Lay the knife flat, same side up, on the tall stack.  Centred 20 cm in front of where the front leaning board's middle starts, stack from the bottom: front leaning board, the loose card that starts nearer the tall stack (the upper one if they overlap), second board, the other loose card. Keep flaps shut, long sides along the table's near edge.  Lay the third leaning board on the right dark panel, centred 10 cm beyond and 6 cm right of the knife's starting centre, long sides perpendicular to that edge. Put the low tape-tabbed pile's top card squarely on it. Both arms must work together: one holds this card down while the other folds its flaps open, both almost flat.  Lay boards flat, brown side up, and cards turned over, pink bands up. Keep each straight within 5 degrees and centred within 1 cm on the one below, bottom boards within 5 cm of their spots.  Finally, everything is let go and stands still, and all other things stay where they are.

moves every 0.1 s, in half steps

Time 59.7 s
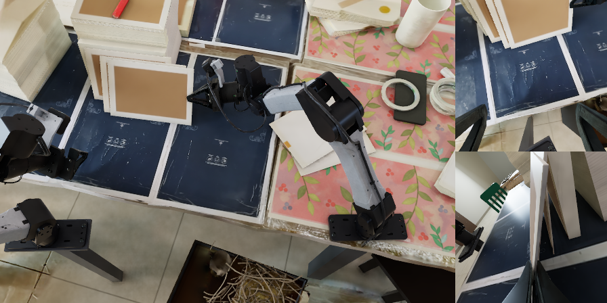C565 R473739406402522498511554583005 L412702349527579555590500456095

hold
hold
hold
R500498500500500500495
R500500500500500500495
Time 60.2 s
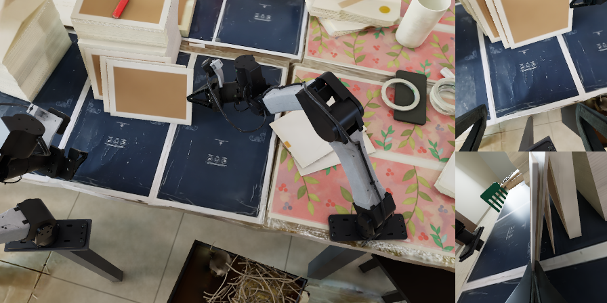C565 R473739405402522498510555583002 L412702349527579555590500456095

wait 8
R502496498
R501490496
R500472490498500500499
R498456484496500501499
R496420471479500503499
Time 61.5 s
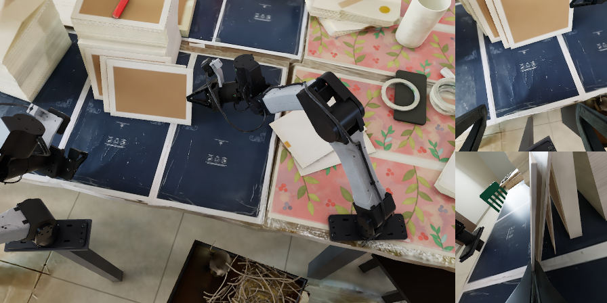C565 R473738405403523498512556582002 L412702349527579555590500456095

R494388459463500506499
R484366435442502507499
R474356419426502509499
R452390393415508499499
R436430379409512488499
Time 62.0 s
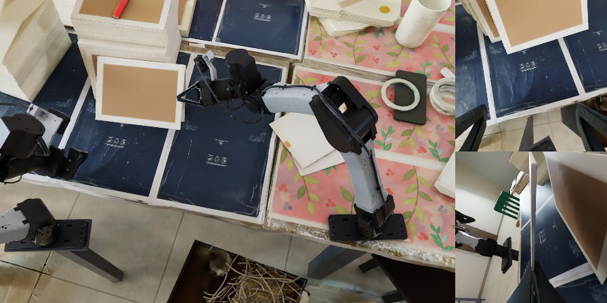C565 R467722392403525494518582554002 L412702349527579555590500456095

R423464369406516477499
R419472372409520476499
R424462399424524482499
R431456423437524488499
R454478456454520495499
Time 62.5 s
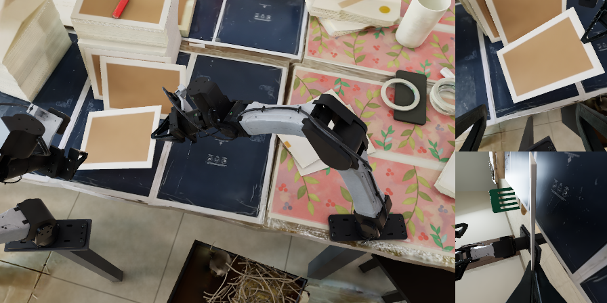C565 R452726367409540486540592506002 L412702349527579555590500456095

R472504482468514499499
R486516498480510501499
R492518499488504502499
R495506495491500503499
R497500491493498503499
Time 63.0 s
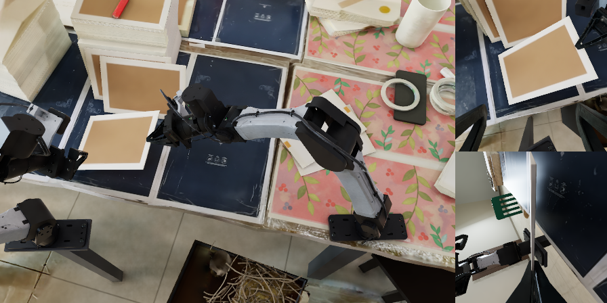C565 R450728367409540489540591496002 L412702349527579555590500456095

R500498490494498501499
R500498490496498501499
R500498490495496503499
R500496488495496503499
R500500488496496501499
